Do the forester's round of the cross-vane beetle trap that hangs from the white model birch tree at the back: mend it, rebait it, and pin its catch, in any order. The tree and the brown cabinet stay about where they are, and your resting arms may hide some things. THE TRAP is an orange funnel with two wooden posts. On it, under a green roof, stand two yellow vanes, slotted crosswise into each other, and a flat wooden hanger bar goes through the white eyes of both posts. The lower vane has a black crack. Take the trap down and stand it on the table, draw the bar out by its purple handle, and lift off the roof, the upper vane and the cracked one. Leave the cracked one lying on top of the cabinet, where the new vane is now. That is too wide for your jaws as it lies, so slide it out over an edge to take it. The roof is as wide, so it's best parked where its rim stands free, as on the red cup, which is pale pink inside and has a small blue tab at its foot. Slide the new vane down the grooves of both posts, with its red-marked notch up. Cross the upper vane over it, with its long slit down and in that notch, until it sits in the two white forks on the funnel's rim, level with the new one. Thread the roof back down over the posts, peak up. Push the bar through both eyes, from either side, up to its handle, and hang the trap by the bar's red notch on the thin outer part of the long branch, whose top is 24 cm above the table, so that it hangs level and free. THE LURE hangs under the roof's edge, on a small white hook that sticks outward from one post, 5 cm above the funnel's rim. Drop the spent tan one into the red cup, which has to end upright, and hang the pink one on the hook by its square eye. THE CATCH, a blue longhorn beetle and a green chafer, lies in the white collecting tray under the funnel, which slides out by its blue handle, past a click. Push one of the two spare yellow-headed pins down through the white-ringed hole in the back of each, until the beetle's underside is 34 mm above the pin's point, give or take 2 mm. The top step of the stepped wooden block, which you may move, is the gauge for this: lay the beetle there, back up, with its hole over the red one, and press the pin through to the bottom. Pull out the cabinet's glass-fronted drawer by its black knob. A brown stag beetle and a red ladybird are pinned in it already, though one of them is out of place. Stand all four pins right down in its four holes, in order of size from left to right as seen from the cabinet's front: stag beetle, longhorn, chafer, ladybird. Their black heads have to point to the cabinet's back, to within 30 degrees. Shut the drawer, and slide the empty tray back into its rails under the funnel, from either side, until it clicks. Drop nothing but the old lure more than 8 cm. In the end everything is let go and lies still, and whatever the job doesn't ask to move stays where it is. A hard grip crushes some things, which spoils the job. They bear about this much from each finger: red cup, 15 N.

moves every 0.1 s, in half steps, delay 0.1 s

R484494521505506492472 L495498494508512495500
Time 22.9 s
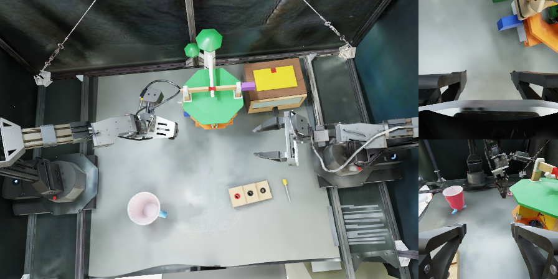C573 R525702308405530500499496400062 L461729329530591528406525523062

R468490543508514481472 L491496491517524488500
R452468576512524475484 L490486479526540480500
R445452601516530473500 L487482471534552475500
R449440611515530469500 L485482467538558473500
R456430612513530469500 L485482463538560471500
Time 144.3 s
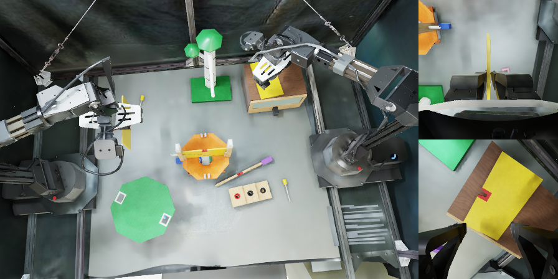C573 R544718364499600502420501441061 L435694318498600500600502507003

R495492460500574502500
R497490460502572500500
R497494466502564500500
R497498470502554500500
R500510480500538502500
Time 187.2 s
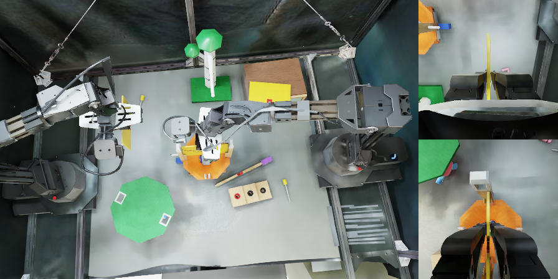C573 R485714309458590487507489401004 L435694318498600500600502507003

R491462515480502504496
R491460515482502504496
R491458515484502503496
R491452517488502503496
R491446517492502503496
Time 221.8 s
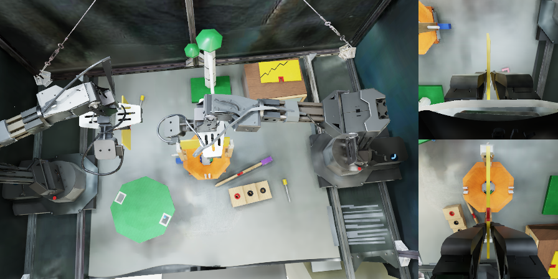C573 R498696308499600499507499400004 L435694318498600500600502507003

R498502500
R498504498
R498504498
R498504500
R498504498
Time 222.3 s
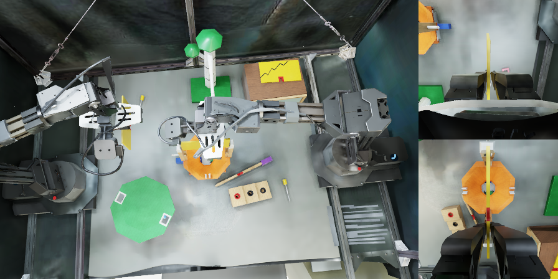C573 R499699308499600499507499400004 L435694318498600500600502507003

R498502498
R496502500
R496504498
R496502498
R496502500
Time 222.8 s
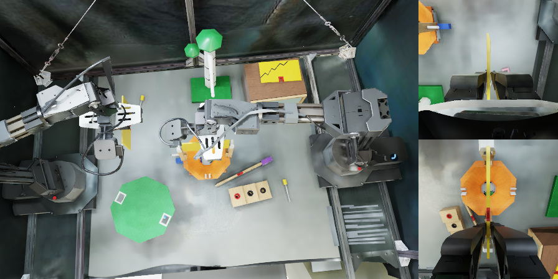C573 R499702308499600499507499400004 L435694318498600500600502507003

R498504498
R496502498
R496502498501498506496
R494502499501498506496
R492502499501498506496
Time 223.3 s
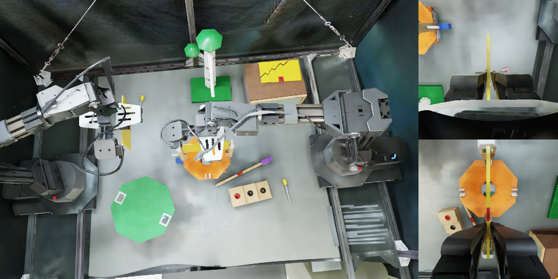C573 R499705308499600499507499400004 L435694318498600500600502507003

R492496497501498506496
R494492497501498506496
R494490499501498506496
R496490498
R496490498
R494488499
R496488496
R496488498
R496490498
R494488499
R494488499
R496488496
R496488496
R496488498
R494488499
R494488497501498506496
R496490498
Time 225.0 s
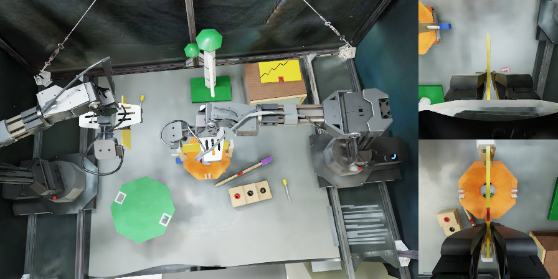C573 R498706308497600500507500400004 L435694318498600500600502507003

R496492496
R496490496
R496492498
R498492498
R496494498
R496494498
R498494496
R498494498
R498496498
R498496498
R498496498
R498496498
R498496498
R498502498500498500496
R500508498500498498496
R500512496
R500518496498498496496
R502518496
R500520496
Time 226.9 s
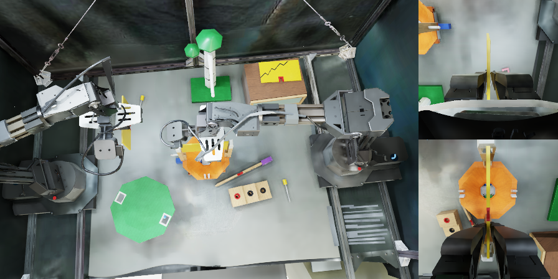C573 R498706308497600499507500400004 L435694318498600500600502507003

R500524498499498494496
R500524498
R500526498
R500526500
R500526500
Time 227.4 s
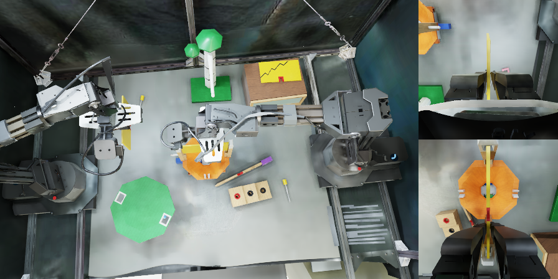C573 R498708308498600499507499400004 L435694318498600500600502507003

R500526500
R500526498
R500528500
R500530500
R500526498
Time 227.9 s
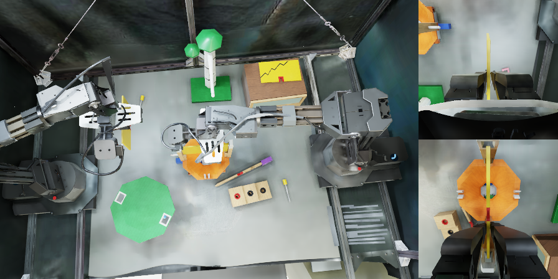C573 R498711308498600499507499400004 L435694318498600500600502507003

R502526498
R502528500
R500528500
R502530498
R500530500
